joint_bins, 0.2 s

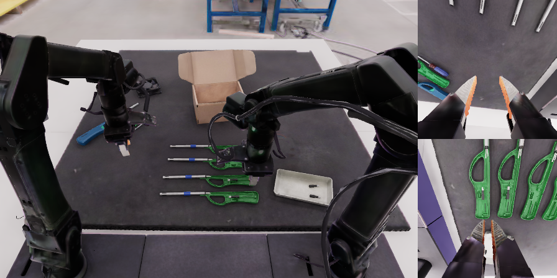R joints 42 93 55 -51 0 -52, 213 -119 74, 1 1 -100, 100 -2 1, 13. L joints -10 102 71 -60 0 68, 311 223 98, -1 0 -100, -98 -17 1, 40. Camera -220 -7 623, 73 0 -69, 0 -100 -1

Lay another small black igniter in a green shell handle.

108 118 120 127 127 104 34 128 128 128 128 128 128 113
